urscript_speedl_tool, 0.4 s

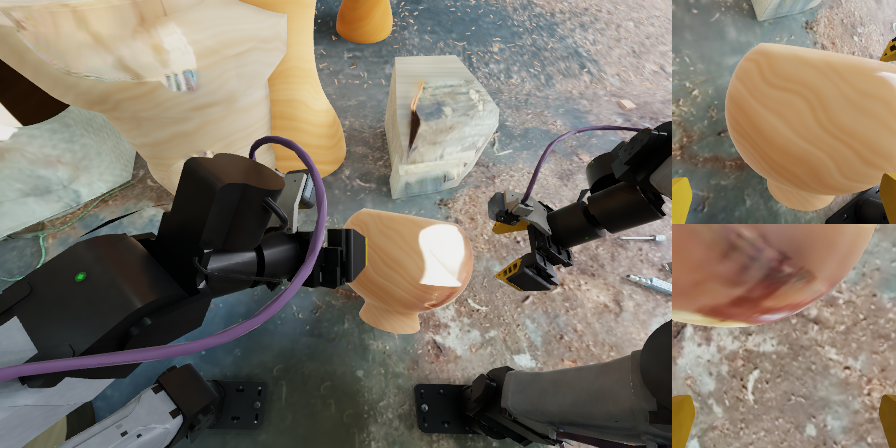R 286 444 180, -49 87 -1, 29 18 94, 93. L -17 353 152, 57 70 43, 82 -50 -29, 93. Camera 571, -1 88 47, 100 1 0

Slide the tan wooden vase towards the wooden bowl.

speedl(in_tool([0.001, -0.016, 0.030, 0.08, 0.09, -0.13]), a=5) # right
rq_move(0) # right
speedl(in_tool([-0.038, 0.022, 0.026, -0.10, -0.04, -0.02]), a=5) # left
rq_move(0) # left
